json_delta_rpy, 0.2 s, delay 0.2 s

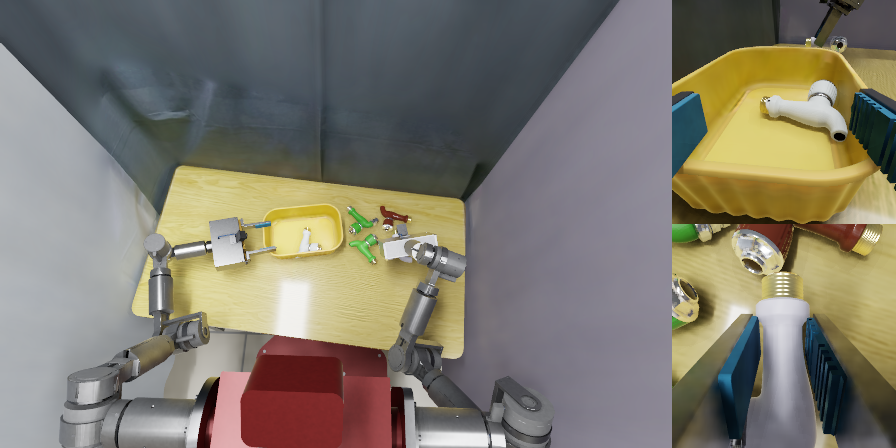R 480 -230 54, 44 4 -90, 19 -98 5, 23. L 472 161 73, 27 -95 -13, -96 -28 0, 74. Camera 76 -43 1124, 39 0 -92, 3 -100 1

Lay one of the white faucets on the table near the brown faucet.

{"right": {"position": {"x": 1.4, "y": 0.4, "z": -3.9}, "rotation": {"roll": 0.0, "pitch": -0.2, "yaw": -0.1}, "grip": 0.00}, "left": {"position": {"x": 0.0, "y": -0.3, "z": 0.0}}}
